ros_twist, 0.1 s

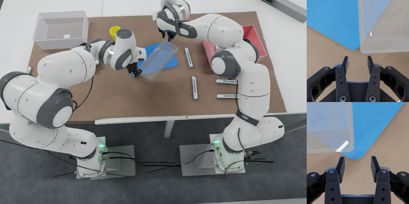R 680 -81 52, -1 -1 -100, 66 75 -1, 46. L 417 138 58, 0 0 -100, -67 -74 0, 45. Camera -156 20 1026, 37 0 -93, -4 -100 -2

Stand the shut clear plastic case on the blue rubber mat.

right_twist: {linear: {x: -0.045, y: -0.044, z: 0.000}, angular: {x: 0.01, y: 0.00, z: 0.04}}
right_gripper: {position: 0.045}
left_twist: {linear: {x: -0.042, y: -0.056, z: -0.001}, angular: {x: 0.00, y: 0.00, z: 0.08}}
left_gripper: {position: 0.045}
